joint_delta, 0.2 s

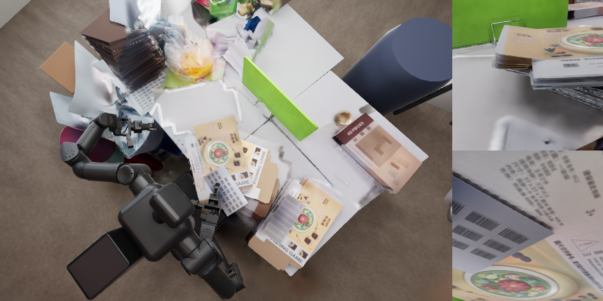R joints 7 -54 69 -140 80 40 27, 237 -40 130, 66 50 -56, 44 34 83, 24. L joints 71 45 56 -93 -61 -60 26, 184 487 180, 76 -49 -43, -36 23 -90, 35. Camera 253 -105 1484, 13 14 -98, 75 -66 0

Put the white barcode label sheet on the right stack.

R528485506492511528488502 L500500500500500500500501
